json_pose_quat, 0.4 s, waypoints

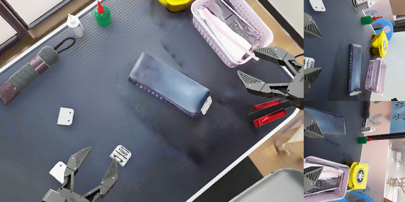R 280 -280 159, 80 27 -54, 33 -94 1, 61. L 296 130 79, 44 -74 -50, -86 -51 1, 62. Camera 203 43 960, 16 -10 -98, -55 -83 0
{"right": {"position": [0.280, -0.280, 0.159], "rotation": [0.076, -0.864, -0.150, -0.475], "gripper": 0.061}, "left": {"position": [0.296, 0.130, 0.079], "rotation": [0.248, 0.755, -0.426, 0.433], "gripper": 0.062}}

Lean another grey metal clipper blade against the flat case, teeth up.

{"right": {"position": [0.290, -0.292, 0.172], "rotation": [0.068, -0.871, -0.146, -0.464], "gripper": 0.062}, "left": {"position": [0.281, 0.116, 0.067], "rotation": [0.240, 0.753, -0.489, 0.370]}}
